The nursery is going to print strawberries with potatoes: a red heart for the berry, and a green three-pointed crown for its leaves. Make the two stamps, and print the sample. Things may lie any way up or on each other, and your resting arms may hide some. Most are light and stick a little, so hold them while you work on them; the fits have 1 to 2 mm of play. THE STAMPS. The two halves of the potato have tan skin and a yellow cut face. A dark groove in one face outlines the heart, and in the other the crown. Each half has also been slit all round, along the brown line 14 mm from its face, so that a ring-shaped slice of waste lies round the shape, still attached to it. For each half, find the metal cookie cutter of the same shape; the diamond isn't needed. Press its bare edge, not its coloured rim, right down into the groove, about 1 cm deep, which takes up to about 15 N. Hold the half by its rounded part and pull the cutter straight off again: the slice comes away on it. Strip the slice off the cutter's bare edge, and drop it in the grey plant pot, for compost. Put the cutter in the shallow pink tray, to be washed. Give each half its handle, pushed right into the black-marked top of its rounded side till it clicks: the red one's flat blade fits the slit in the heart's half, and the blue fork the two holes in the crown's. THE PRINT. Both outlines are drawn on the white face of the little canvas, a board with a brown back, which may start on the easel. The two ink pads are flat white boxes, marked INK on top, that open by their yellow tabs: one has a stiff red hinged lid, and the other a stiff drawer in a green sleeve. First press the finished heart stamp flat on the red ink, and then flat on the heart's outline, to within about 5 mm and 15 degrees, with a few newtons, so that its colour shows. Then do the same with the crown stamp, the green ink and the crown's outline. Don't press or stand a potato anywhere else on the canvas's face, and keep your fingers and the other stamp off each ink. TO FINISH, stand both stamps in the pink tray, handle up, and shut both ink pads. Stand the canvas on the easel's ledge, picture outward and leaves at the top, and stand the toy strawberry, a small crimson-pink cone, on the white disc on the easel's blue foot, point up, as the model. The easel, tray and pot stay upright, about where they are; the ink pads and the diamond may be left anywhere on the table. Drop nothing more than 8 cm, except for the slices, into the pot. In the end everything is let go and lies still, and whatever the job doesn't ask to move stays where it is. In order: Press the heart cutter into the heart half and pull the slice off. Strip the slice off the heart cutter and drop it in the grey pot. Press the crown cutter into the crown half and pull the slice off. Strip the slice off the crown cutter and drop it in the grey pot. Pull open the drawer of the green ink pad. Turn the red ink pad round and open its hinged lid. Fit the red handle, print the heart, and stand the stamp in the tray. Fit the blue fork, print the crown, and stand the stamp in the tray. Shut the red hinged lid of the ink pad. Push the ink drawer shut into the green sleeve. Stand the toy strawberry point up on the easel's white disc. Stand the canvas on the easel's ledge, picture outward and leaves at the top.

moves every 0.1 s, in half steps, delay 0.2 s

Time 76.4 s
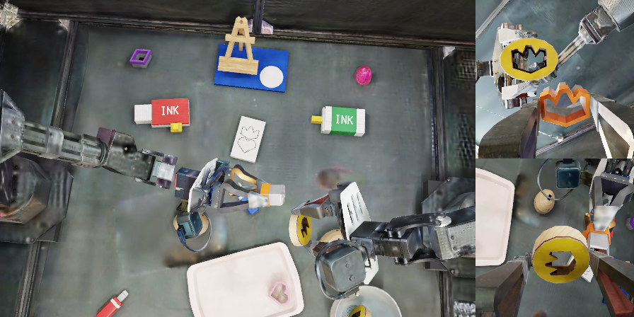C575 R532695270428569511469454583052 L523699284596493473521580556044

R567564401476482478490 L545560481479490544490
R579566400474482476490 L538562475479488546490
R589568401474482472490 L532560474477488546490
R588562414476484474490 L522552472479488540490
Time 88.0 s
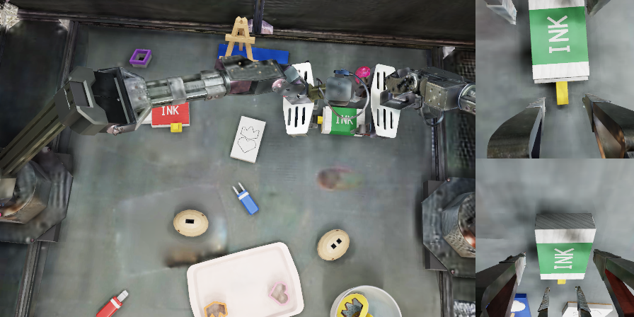C575 R572749339473596504491501400064 L552751339550587495490500400036

R497518486 L506508498
R499522490 L504502502
R499526490 L502502502
R499532488
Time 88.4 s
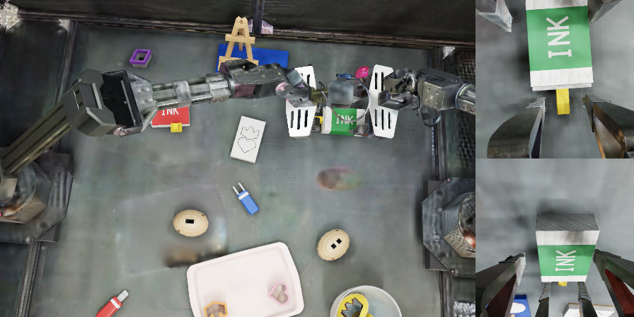C575 R571750339473596504491502400064 L554754338549587495490500401036

R501536488 L500502502
R501540490 L500502504
R503538488
R505540484496500494500 L500496504
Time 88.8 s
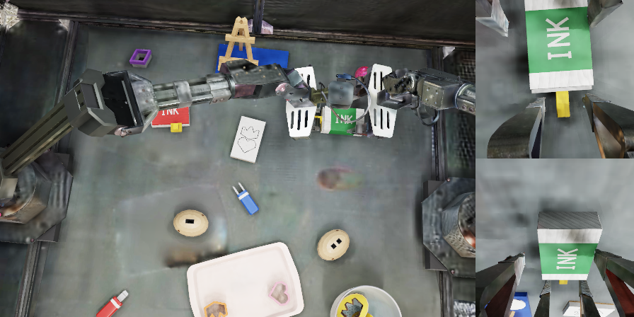C575 R570749340471596505491503400065 L554754338549587495490500401036

R507538483496500494500
R507540483495498492500
R509538483495498492500
R509540483493498492500
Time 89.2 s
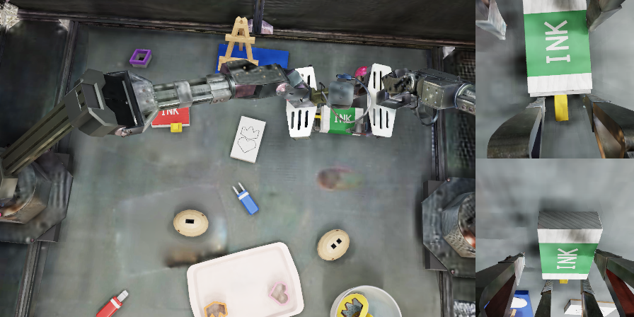C575 R570749340470595506491503400066 L554755338550587495490500401036

R500500500500500500500 L500500500
hold
R502502496
R502502496
R502500496
R502500496
R512470493 L486474505
R521438490 L470448506
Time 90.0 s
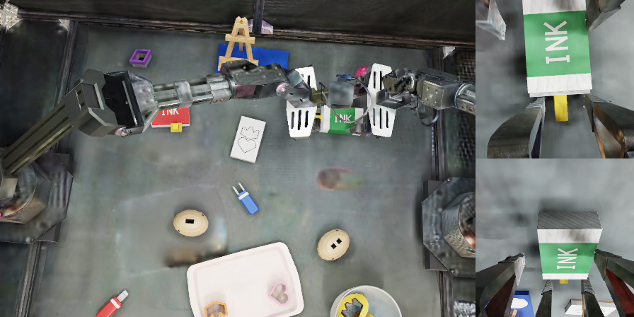C575 R570749340470595506490503401065 L554754338550587495490500401036

R517454491500498498500 L468440504
R508484495 L474446508
R500504496498498498500 L479462510
R498508496 L480470507
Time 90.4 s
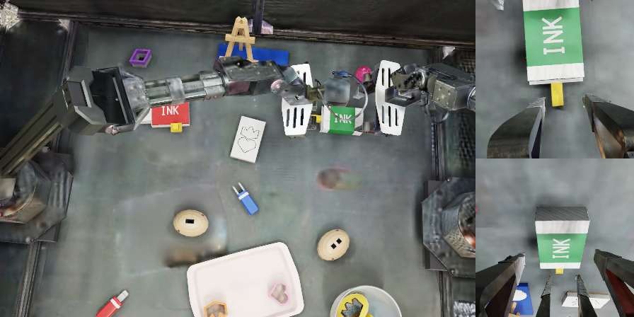C575 R573744339472596504491502400065 L551749338550587495489500401036

R498510494498498498500 L484470505
R498512494 L486472505
R497512492498498496500 L484474507
R498512494 L484472507
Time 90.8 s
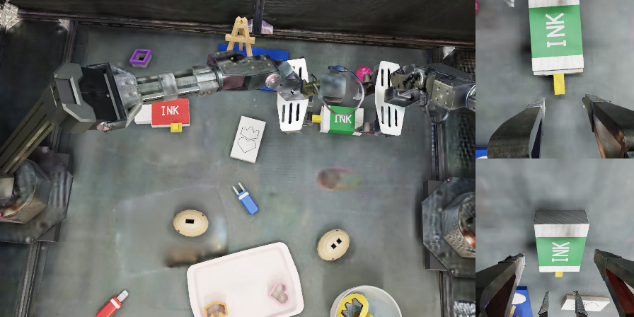C575 R573745339473596503491501400065 L549746339550587495489500401036

R495510492 L486480505
R496504494 L492484505
R498502494 L494486502
R498502496 L494486502
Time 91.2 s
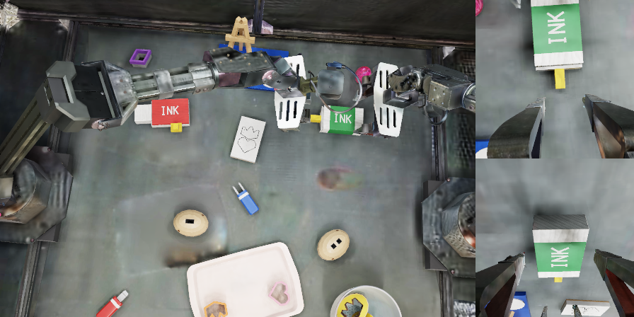C575 R573746338474597503491500400065 L547744339550587495489500401036

R498502494 L496486502
R498502496 L494488504
R498502494 L496490502
R498500496 L498494500
hold
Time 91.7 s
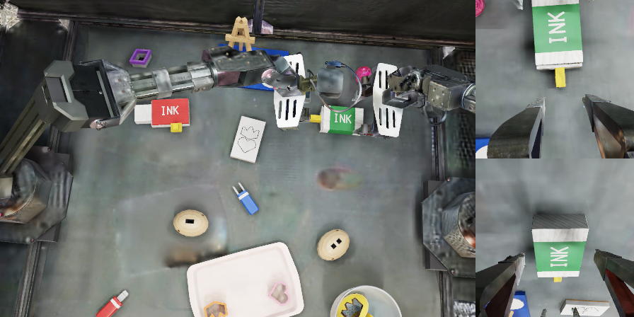C575 R573746338474597503491500400065 L547743340550587495490500401036

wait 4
R500510496 L514524499
R500518494 L526542496
R499524492496498500500 L534556494502500502500
R500516494 L526546494
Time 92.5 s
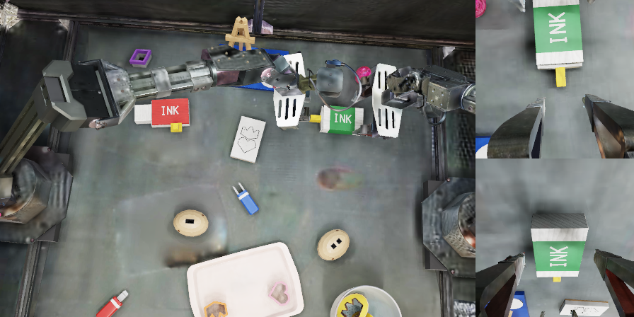C575 R572747338474596503491501400065 L547743340550586495490500401036

R500516498 L523542488
R500516498 L523540486
R500518498 L523540486
R500514496 L517532489
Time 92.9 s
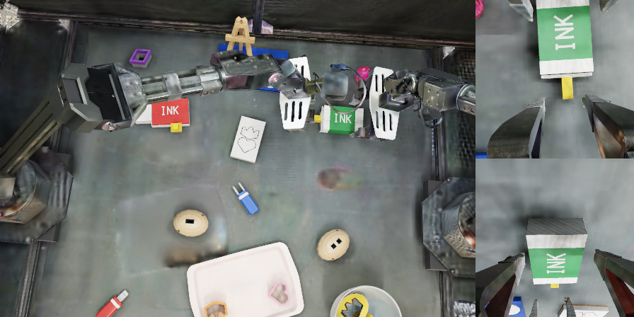C575 R572749337474596502492499400065 L550748341550587496490501400036

R498514500 L513524489
R498516500500500498500 L509520491
R494516502 L509518491
R492516503 L507520491
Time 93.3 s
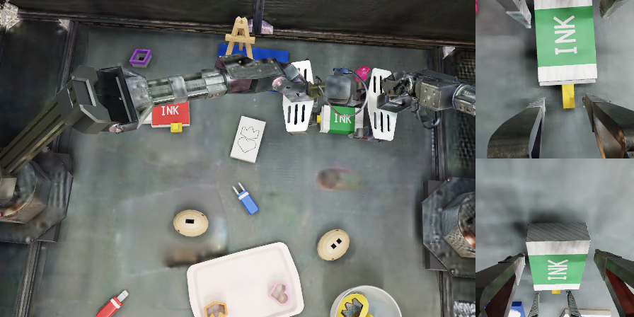C575 R572751338474596501491499400065 L552751341550587496490501400036

R492514505502500502500 L507518491
R492508507 L507518491
R496506504 L507518491
L507516491
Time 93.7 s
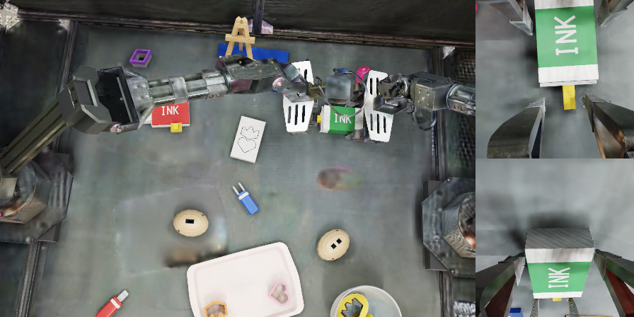C575 R571754338474597502491500400065 L552752341550587496490501400036

L507514491
L505516492
L505510492
L504506494
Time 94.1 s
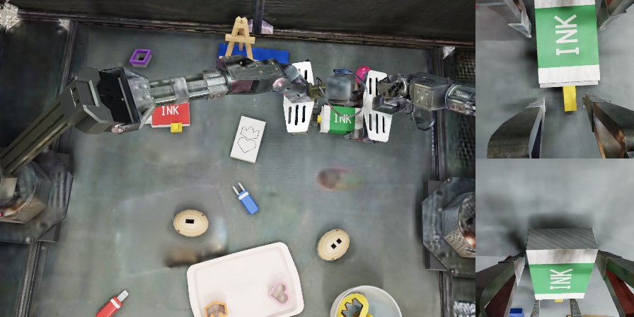C575 R570755338474596502491500400065 L553753341549587496490501400036

L504502498
hold
hold
hold
